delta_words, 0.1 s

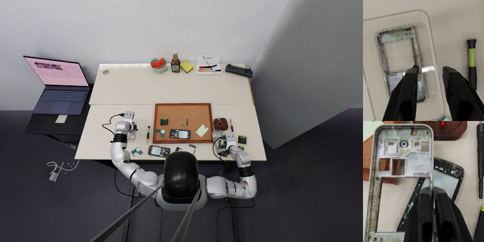R 260 942 313, -10 76 64, 99 1 14, 5. L -306 913 405, 2 90 43, 100 1 -8, 25. Camera 1002, -1 90 44, 100 1 0

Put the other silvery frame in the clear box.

R left 31 away 7 tipnear 1 ccw 9 close 5 L right 12 down 2 near 5 cw 9 open 1
